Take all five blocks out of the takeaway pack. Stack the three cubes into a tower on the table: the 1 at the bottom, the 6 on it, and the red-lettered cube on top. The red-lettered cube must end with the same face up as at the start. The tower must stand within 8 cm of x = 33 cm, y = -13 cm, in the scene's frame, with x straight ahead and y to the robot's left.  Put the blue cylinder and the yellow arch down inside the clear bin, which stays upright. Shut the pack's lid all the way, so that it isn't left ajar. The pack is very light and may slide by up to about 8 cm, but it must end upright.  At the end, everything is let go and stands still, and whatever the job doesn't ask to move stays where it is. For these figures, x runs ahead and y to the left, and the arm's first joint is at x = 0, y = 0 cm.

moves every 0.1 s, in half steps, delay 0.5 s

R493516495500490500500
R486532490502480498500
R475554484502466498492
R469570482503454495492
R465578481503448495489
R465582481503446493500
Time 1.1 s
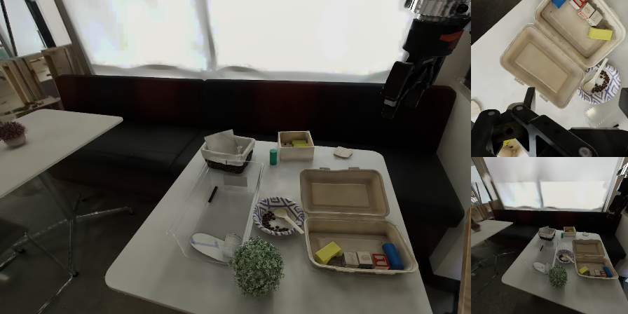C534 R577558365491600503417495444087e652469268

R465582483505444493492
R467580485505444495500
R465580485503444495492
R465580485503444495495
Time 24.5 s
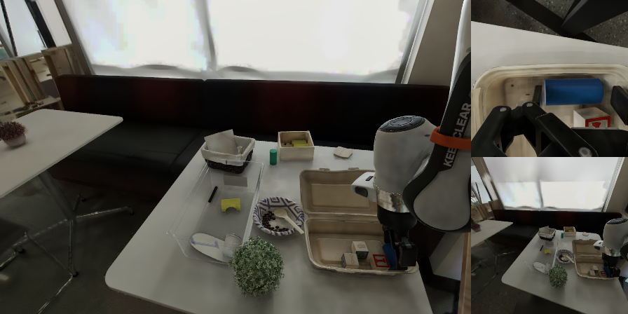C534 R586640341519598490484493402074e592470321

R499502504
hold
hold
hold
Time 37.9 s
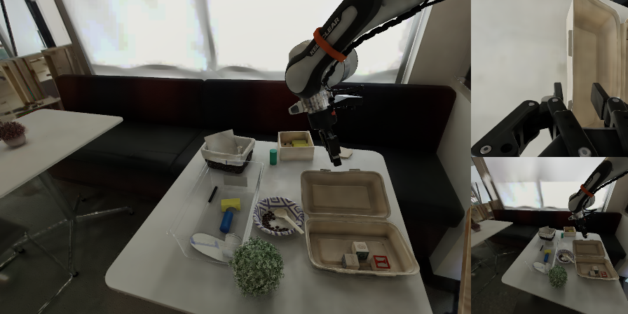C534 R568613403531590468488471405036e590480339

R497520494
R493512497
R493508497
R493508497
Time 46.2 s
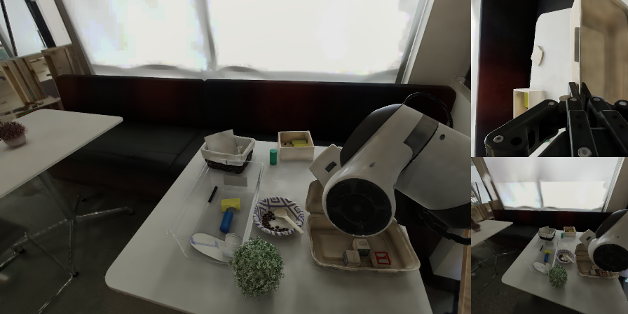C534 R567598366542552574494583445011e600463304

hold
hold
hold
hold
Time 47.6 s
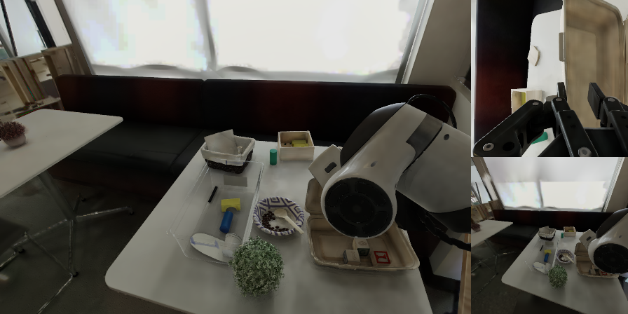C534 R565598362542555572490582444030e602462302

R498542462487556561500
R499542464487558559500
R499542466486562557500
R501544467484564555505
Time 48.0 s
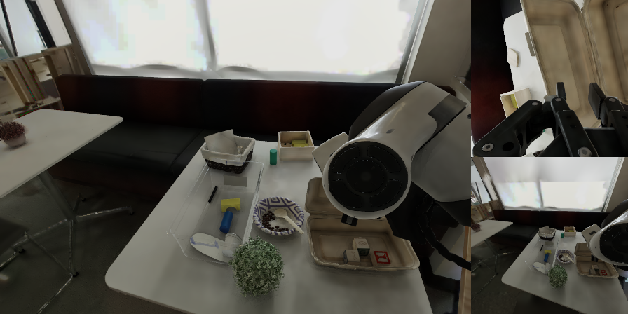C534 R560598353536569563462573442033e610460301

R501544467483566551505
R503546469479566548506
R503548469477568546500
R506556471472566543500
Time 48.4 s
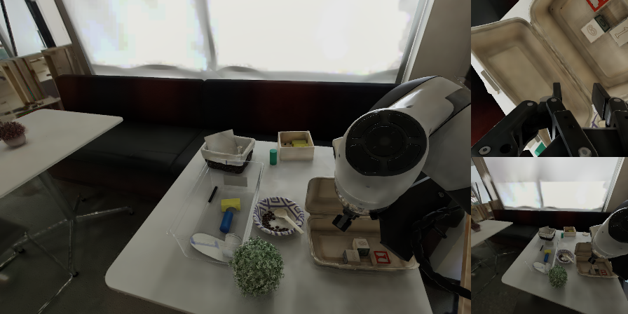C534 R559605346528584547425549456038e614459301

R508566472468566539500
R509572480472552529500
R509574491477538520500
R504566499485524510500
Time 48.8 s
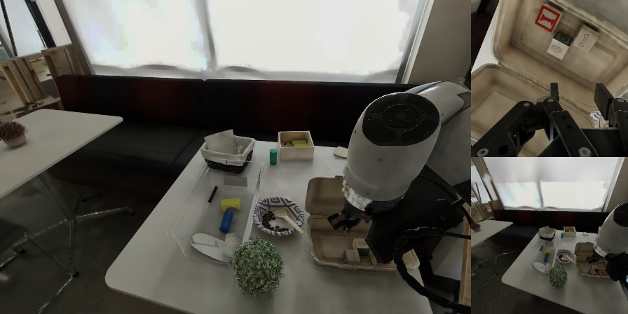C534 R558611342519592533407527477044e615459303

R503556504492514503500
R499540506496508501500
R495526509
R493516509
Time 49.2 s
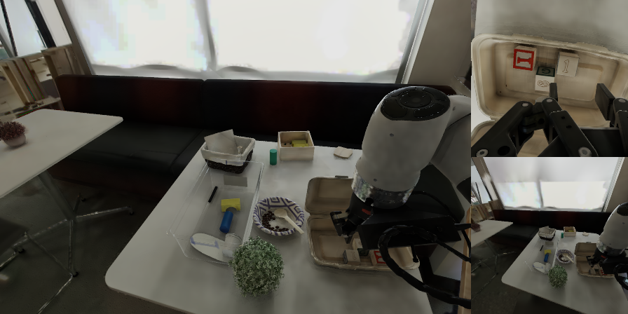C534 R559620337506599513400505505045e611461307

R493510509
R493508509
R495508509
R495508509
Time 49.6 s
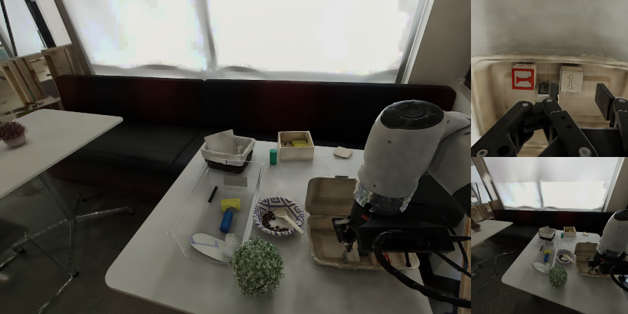C534 R560626336505599509401504510045e604463311

R497506505
R498504502
hold
hold
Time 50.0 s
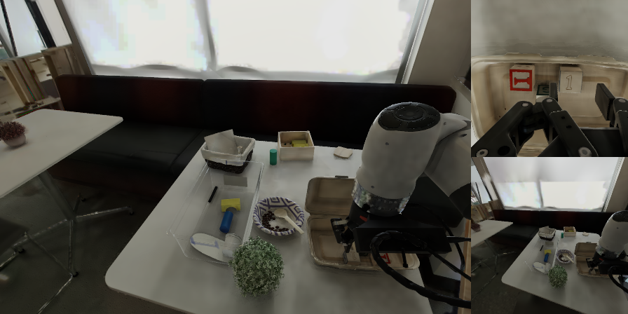C534 R560626337505599509401504511045e602463312

hold
hold
hold
R502512502500502502500
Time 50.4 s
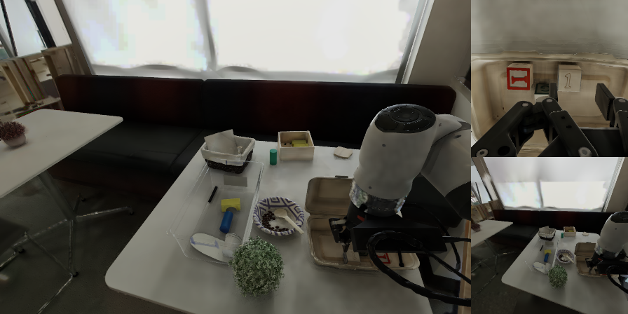C534 R559627338505599509401504511045e600464312

R503528508500506502500
R506546511501508504500
R506560513500508502500
R504566512
R501566510502502500500
R498558510
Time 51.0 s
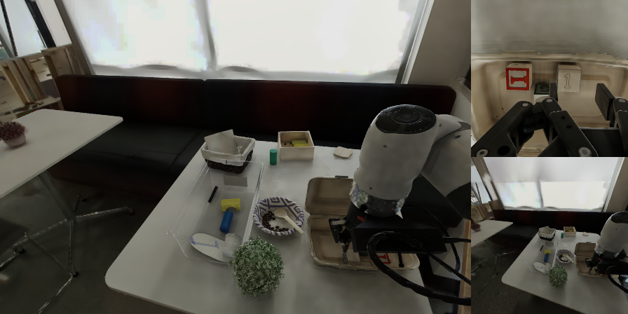C534 R559628338504599510401503511045e599465313

R497548509
R497532509
R497520509
R497508507
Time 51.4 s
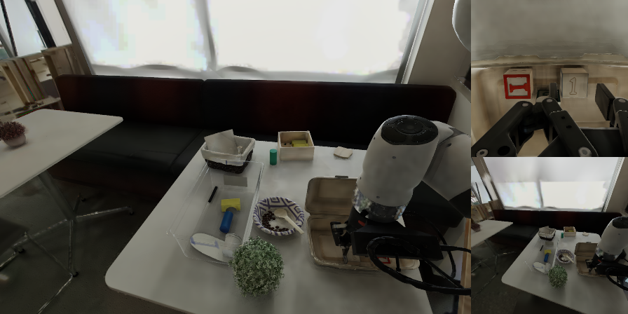C534 R561634339502600509401500515045e589469314

R497502505
hold
hold
hold
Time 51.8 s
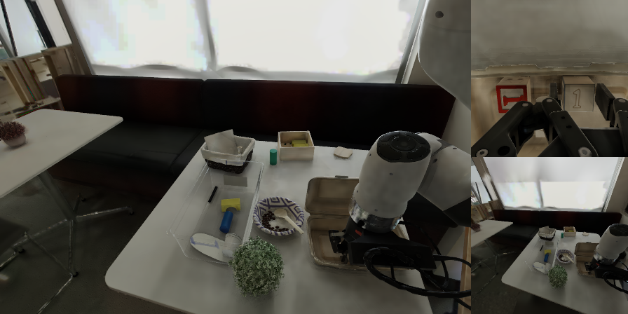C534 R561640339502599510401501514045e576476311

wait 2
R500500500500502500460
R500500500500502500460
R500500500500500500460
R500500500500500500467
R500500500500500500469
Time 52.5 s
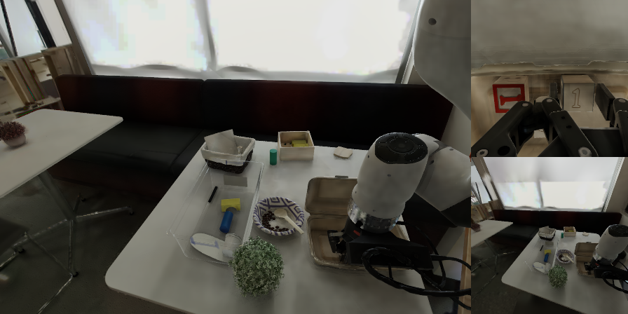C534 R560641340502599510401501514045e575477311

R500502500500500500469
R500502500500500500469
hold
hold
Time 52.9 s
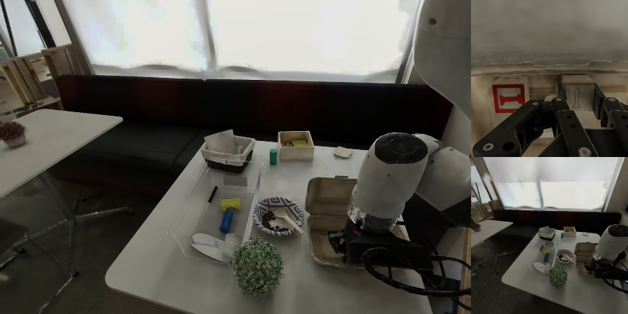C534 R560641340502599510401501515030e575477311

hold
hold
R502484498
R503466495498498498490
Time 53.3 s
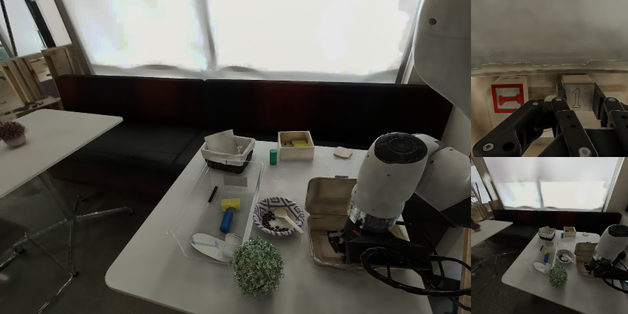C534 R560641340502599510401500515030e575477311

R503442493499498496490e630430541
R501420494499498494490
R502406500499496496490
R507404507499496496490
R517410504497492494490
R522420501493488491490
R525422502490482487490
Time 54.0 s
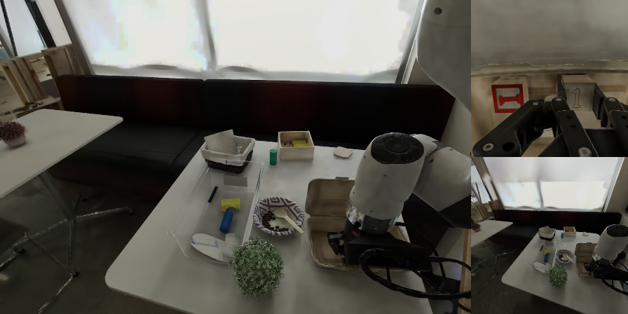C534 R559639338505600508401503516030e582473314

R525420506488476488490
R528404514482466487490
R530392522478456485490
R530372536472442486490
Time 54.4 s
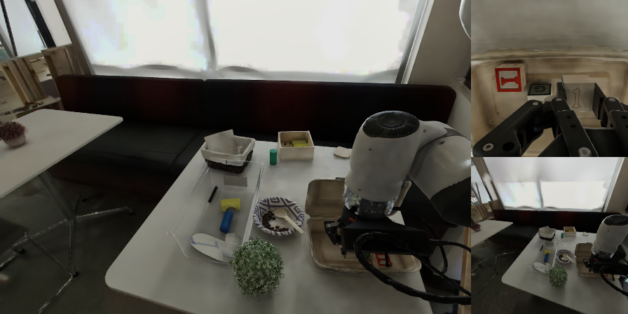C534 R558629339506600506401506514030e598465314

R531360546468432489490
R535354555465422493490
R537354559461418498490
R538364563462414502490
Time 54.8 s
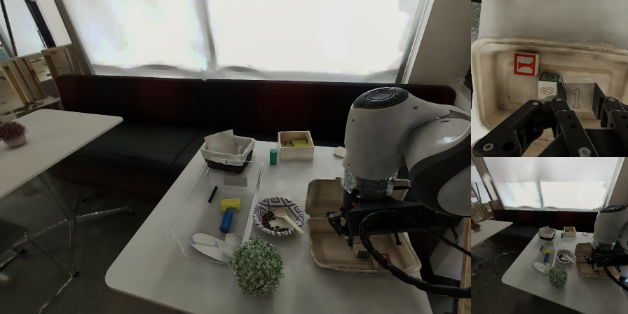C534 R560621339513599500401513502030e607461308

R538376567462414504490
R539398573467412507490
R541416581469412509490
R544444590471412510490
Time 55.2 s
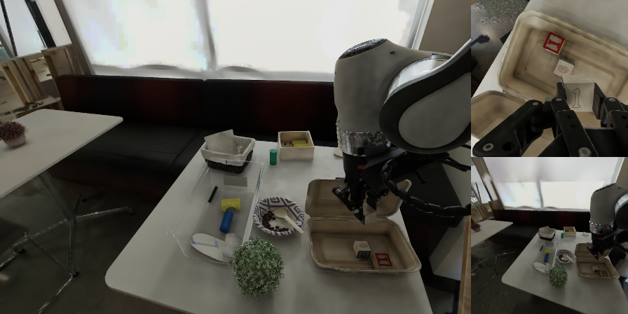C534 R564604346521597490408517466030e620459303

R547464598473412510490
R548494604477412511490
R548516606479412511490
R546544602483412511490
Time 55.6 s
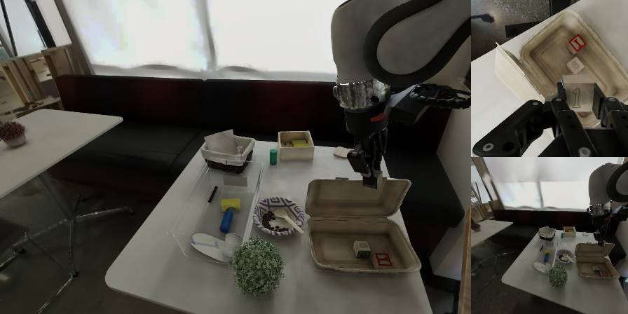C534 R569588357524595482431503427030e626459302

R542564603488412514490
R541586595492412515490
R539600587494412517490
R535614572497414519490
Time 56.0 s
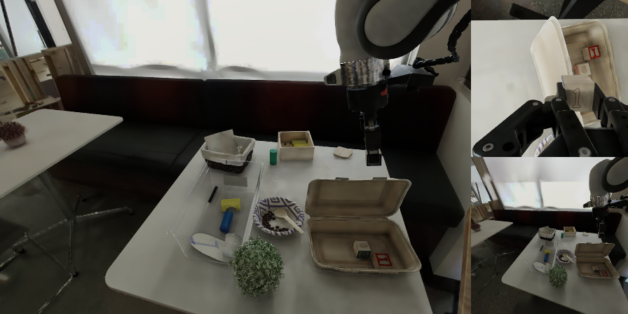C534 R575585371522595479475485404030e624459306

R535626557499416522490
R535632541504422524490
R535634529510428523490
R527622518515444522490
